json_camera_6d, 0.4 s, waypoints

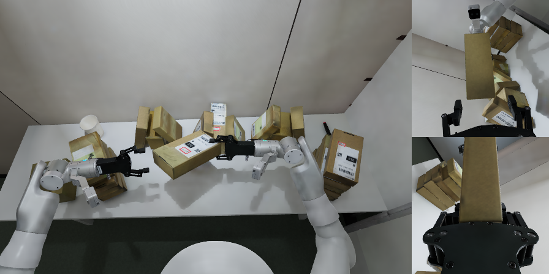R 28 37 794, -100 -2 6, -1 -85 -52, 48. L -202 77 745, 98 -13 17, 3 85 52, 70. Camera 1030, -4 -50 -87
{"right": {"position": [0.028, 0.037, 0.794], "rotation": [-0.060, 0.523, -0.850, -0.013, -0.852, -0.523], "gripper": 0.048}, "left": {"position": [-0.202, 0.077, 0.745], "rotation": [0.210, 0.503, -0.839, 0.027, 0.854, 0.519], "gripper": 0.070}}

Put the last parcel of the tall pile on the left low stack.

{"right": {"position": [0.028, 0.037, 0.794], "rotation": [-0.060, 0.523, -0.850, -0.014, -0.852, -0.523], "gripper": 0.003}, "left": {"position": [-0.147, 0.068, 0.755], "rotation": [0.190, 0.506, -0.841, 0.026, 0.854, 0.520], "gripper": 0.071}}
